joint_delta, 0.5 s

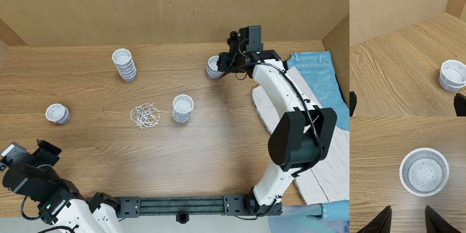R joints 6 117 96 -34 -11 9, 523 -172 156, 53 24 -81, 7 -97 -24, 31. L joints 53 38 20 -5 0 0, 173 480 196, 56 74 -39, 80 -61 0, 91. Camera 75 32 801, 33 -2 -94, -2 -100 1

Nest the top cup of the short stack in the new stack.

R480576548546556574501 L500500500500500500501
